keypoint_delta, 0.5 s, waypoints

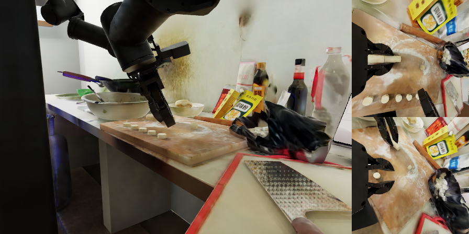R -20 139 724, 36 88 32, 16 28 -95, 34. L -45 169 919, 41 86 -29, -58 0 -82, 23. Camera 208, 0 18 98, 100 0 0

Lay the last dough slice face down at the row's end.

R596481593414525482349514479 L500500500502500504497500496
